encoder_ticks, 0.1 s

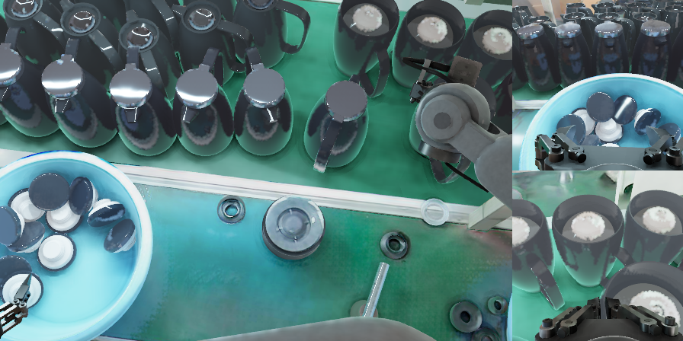R joints -21 18 -24 105 117 -18 63, 551 -440 198, 56 -28 -78, -44 -90 1, 9. L joints 116 -68 -73 -135 -23 33 31, 304 350 231, 80 -18 -57, -25 -97 -4, 89. Camera 109 -38 1087, 34 -5 -94, -14 -99 0
1810,2249,1772,3247,3380,1838,2762,9,3363,1273,1217,507,1785,2421,2400,89

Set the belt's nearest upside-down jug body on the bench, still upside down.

1815,2248,1776,3248,3376,1838,2764,0,3363,1273,1217,507,1785,2421,2400,89
